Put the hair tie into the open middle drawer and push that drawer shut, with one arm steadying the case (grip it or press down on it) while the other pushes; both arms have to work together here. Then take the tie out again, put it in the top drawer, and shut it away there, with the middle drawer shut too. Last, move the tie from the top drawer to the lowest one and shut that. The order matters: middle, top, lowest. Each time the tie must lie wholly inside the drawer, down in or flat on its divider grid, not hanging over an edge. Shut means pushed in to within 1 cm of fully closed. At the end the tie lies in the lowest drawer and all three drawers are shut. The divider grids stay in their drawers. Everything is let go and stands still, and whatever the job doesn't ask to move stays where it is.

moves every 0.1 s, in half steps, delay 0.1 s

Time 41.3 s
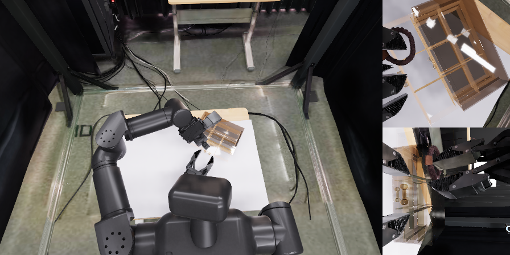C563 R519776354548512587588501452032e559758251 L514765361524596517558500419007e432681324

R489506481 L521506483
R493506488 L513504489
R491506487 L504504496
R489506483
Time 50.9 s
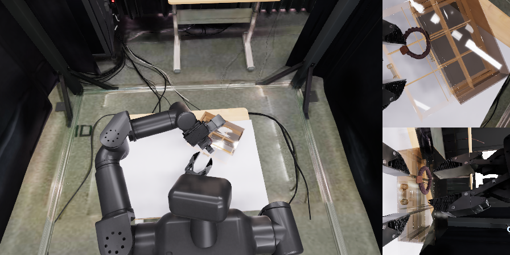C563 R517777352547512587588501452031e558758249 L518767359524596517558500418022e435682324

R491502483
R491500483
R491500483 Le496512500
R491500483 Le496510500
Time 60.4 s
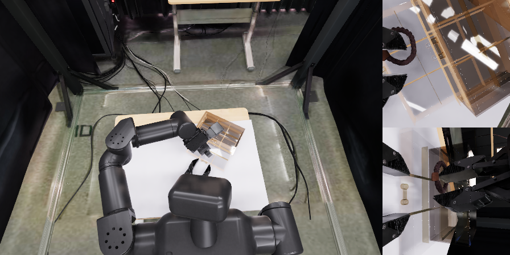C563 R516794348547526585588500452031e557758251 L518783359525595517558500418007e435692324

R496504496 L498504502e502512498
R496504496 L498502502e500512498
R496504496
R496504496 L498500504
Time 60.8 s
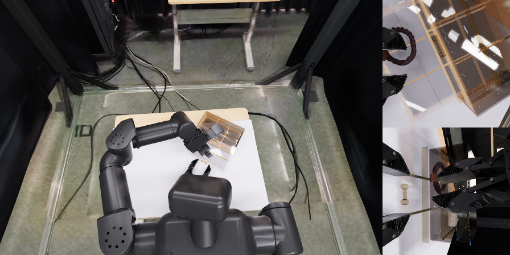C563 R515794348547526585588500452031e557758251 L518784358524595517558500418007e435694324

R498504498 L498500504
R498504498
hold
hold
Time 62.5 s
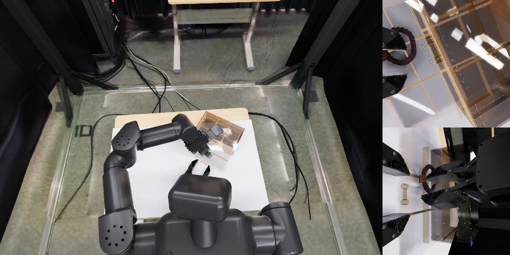C563 R515794348546527585588500452031e557758251 L519792361524595517558500419007e438698323

L502500498498500500514
L502500500500500500506
hold
hold
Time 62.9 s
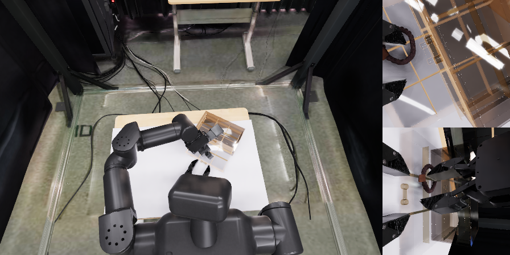C563 R515794348546527585588500452031e557758251 L519792361524595517558500419022e438699323

hold
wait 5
L498482500
L498464498
L498440502
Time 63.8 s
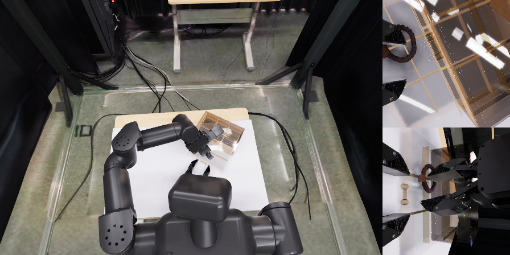C563 R515794348546527585588500452031e557758251 L519791360524596517558500419022e438698323

L498428502
L498430504
R507500512 L481440517
R513500523 L462446528e478478499
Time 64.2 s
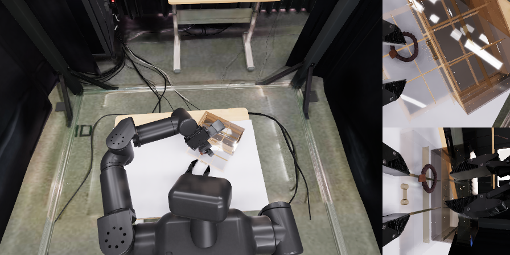C563 R515794348546527585588500452031e558758251 L519778360524596517558500418022e436692324

R516498529 L458450534e476478497
R520498535 L456458538
R524498539 L448466543
R522500537e502500508 L447472545
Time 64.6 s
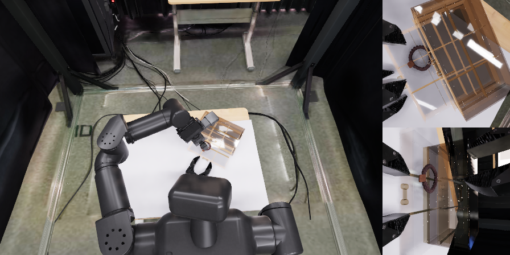C563 R519794354546527585588500452031e559758254 L509769367525596516557499418022e431687323

R526500543e501500512 L458476536
R529500550 L464478530
R533500556 L477486519
R533500556 L489494509
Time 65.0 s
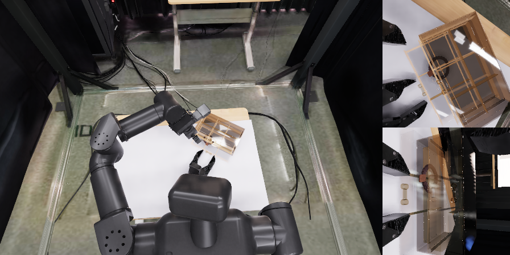C563 R524794364546527585588500452031e560758258 L502765372524595517558500418022e428684322

R529500550 L498498502e500480500
R526500543 L498498502e500476500
R517500525500500500521 L494498504
R508500508500500500521e511500515 L496500502
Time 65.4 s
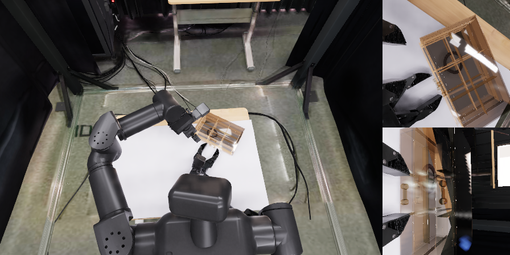C563 R528794372546527585588501452032e561758262 L502765372524595517558500418022e428681322

R504500500500500498519e509500511
R502490506504500498510
R502492504
R504492504
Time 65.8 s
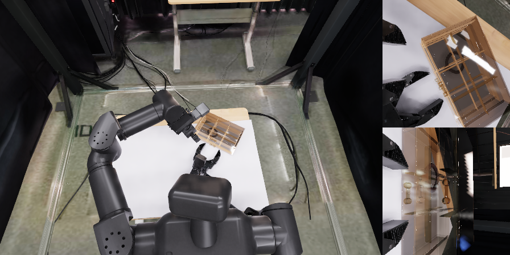C563 R528795372546527585588500452051e562758263 L502765373524595517558500419022e428681322

R502494504
R502496502
R495492486
R486488471
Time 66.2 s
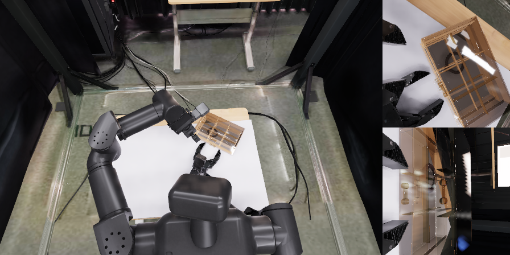C563 R528794372546526585588500452051e562758263 L502765373524595517558500419022e428681322

R478478465
R480472469
R483470475
R487478479
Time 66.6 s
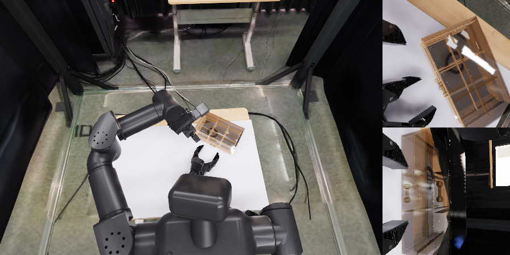C563 R525789366546526585588500452051e562758260 L502765373524595517558500419022e428681322

R489482483
R495492490 Le502486500
R496492492 Le502486500
R496490492
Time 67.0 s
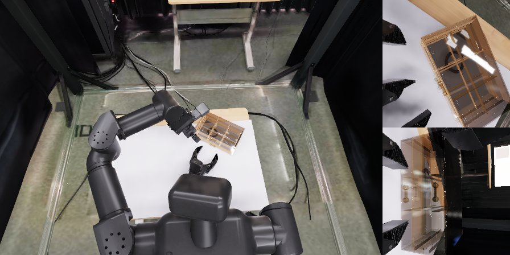C563 R524786363546526585588500452051e563758258 L502765372525595517558500419022e428680322

R494488492
R494490492e491500485
R494490492e491500483
R497492490
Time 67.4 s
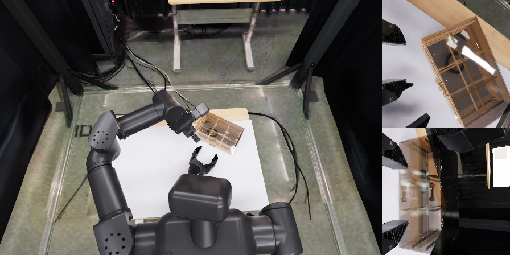C563 R523783362546526585588500452051e562758257 L502765373524595517558500419022e428680322

R498494496
hold
hold
hold
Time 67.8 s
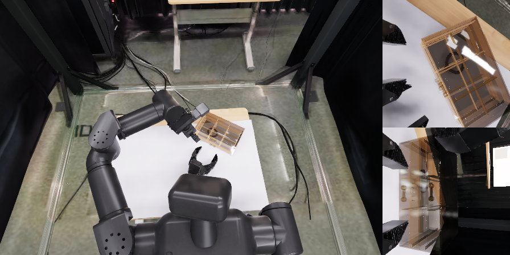C563 R523782361546526585588500452051e562758256 L502765373524595517558500419022e428679322

hold
hold
hold
hold
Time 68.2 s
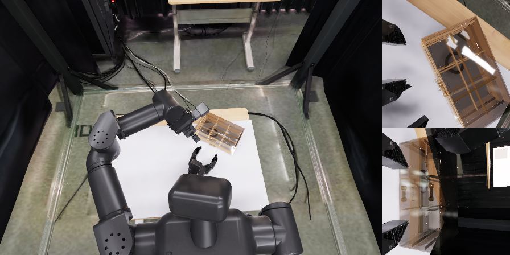C563 R522782361546526585588500452051e562758256 L502765373524595517558500419022e428679322

hold
hold
hold
hold
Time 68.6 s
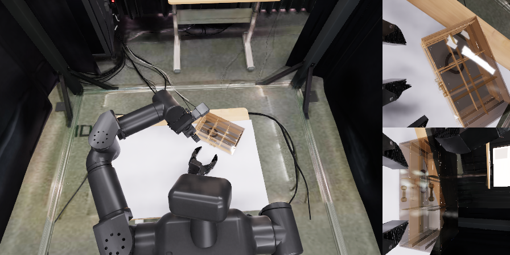C563 R522782361546526585588500452051e562758256 L502765373524595517558500419022e428679322

hold
hold
hold
hold
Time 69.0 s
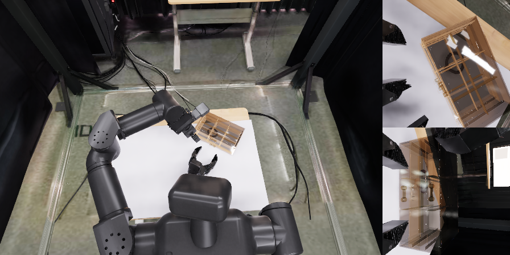C563 R522782361546526585588500452051e562758256 L502765373524595517558500419022e428679322

done
